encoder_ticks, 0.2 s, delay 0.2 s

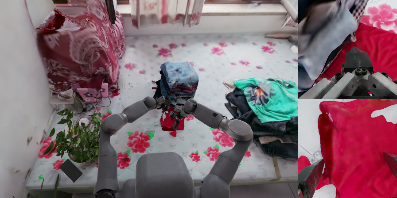R joints 44 47 -96 77 54 -24 -52, 566 -183 28, 6 34 -94, 98 -17 0, 88. L joints 145 87 -91 -53 -85 11 23, 695 -195 100, 34 -69 -64, -94 -30 -18, 0. Camera -53 47 1141, 63 -4 -78, -4 -100 1
2546,2578,959,2926,2658,1778,1461,88,3702,3041,1011,1450,1080,2170,2309,0

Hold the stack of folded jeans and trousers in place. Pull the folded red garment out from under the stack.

2542,2583,947,2923,2669,1790,1471,88,3727,3051,987,1482,1101,2175,2319,0
